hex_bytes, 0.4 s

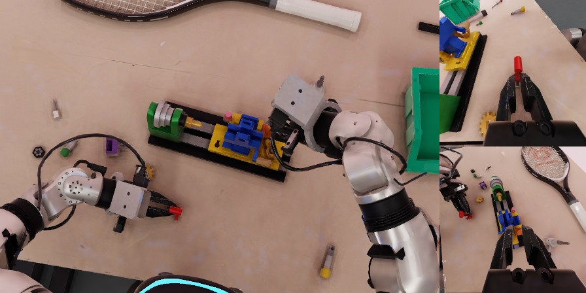R 85 786 270, -60 70 38, 52 -2 85, 15. L -84 908 154, 87 47 -14, -26 19 -95, 7. Camera 936, 0 96 28, 100 0 0

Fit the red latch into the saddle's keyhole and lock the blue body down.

7AA6BF79489599485EAD787E7DB7A38007F87FDFFF
